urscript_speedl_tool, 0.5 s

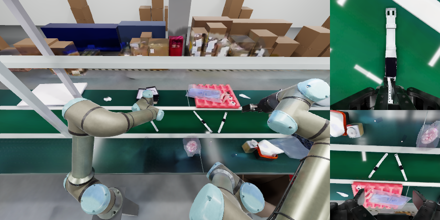R 482 520 460, 1 88 48, -100 2 -2, 88. L -123 911 691, 1 100 0, 84 0 54, 6. Camera 940, 1 75 66, 100 -1 0

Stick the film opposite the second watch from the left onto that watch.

speedl(in_tool([0.000, 0.000, 0.000, 0.00, 0.00, 0.00]), a=5) # right
rq_move(0) # right
speedl(in_tool([0.000, 0.000, 0.007, 0.00, 0.00, 0.00]), a=5) # left
rq_move(255) # left
